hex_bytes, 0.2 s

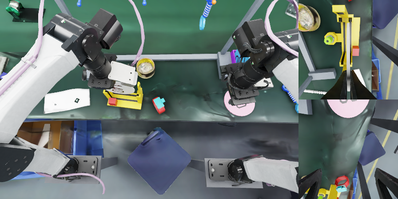R 251 525 195, -1 100 0, 16 0 -99, 75. L -131 511 224, 8 100 3, -13 4 -99, 4. Camera 715, -1 95 30, 100 2 0

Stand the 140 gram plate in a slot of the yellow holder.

8008008008008008002818007F380C800800800FFF
